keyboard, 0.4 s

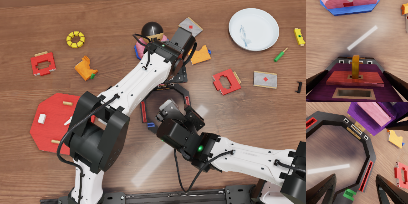R 71 790 237, -9 65 75, 73 -47 49, 59. L 21 765 351, -2 96 27, 99 -2 13, 80. Camera 850, -2 94 33, 100 2 0

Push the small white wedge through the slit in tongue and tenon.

L> a3 f2 w1 x40
